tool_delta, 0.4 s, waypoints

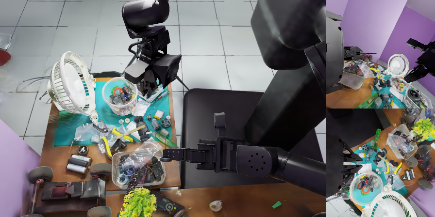R -55 758 537, -18 96 -23, -84 -3 54, 12. L 16 730 293, -100 5 8, 8 90 43, 1. Camera 889, 0 85 53, 100 0 0

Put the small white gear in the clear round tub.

R509555484499516511488 L500500500500500500499
